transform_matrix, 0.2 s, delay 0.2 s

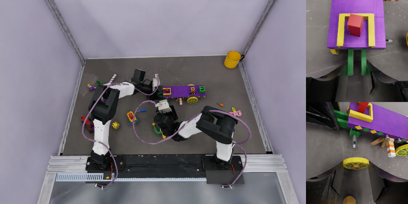R 295 -41 45, 96 -1 -29, 8 -95 30, 47. L 403 9 32, 5 -87 -48, -100 -5 0, 31. Camera -162 12 954, 49 4 -87, 0 -100 -4
right matrix: 0.276 0.083 0.958 0.295 0.312 -0.950 -0.008 -0.041 0.909 0.300 -0.288 0.045; gripper: 0.047
left matrix: 0.024 -0.999 0.048 0.403 -0.484 -0.053 -0.874 0.009 0.875 -0.002 -0.484 0.032; gripper: 0.031

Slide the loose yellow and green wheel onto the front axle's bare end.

right matrix: 0.236 0.057 0.970 0.309 0.254 -0.967 -0.005 -0.035 0.938 0.248 -0.243 0.038; gripper: 0.003
left matrix: 0.023 -0.999 0.048 0.403 -0.483 -0.053 -0.874 0.009 0.875 -0.003 -0.484 0.032; gripper: 0.000
